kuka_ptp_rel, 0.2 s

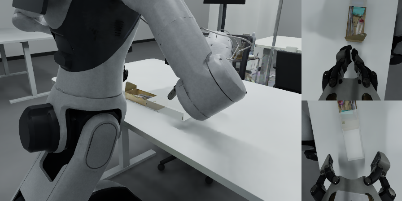R joints -89 -41 72 -127 -43 -48 64, 255 -122 91, 5 60 -80, 100 -6 2, 120. L joints 123 -33 -97 -118 71 -53 -8, 230 233 78, 17 -70 -69, -98 -22 -2, 0. Camera -408 -744 431, 59 72 -37, 77 -64 0

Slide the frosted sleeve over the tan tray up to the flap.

R: PTP_REL {A1 3.02, A2 1.77, A3 -3.23, A4 0.84, A5 0.74, A6 -0.16, A7 -0.69}
L: PTP_REL {A1 -1.62, A2 1.50, A3 2.08, A4 0.78, A5 0.68, A6 -0.45, A7 0.94}
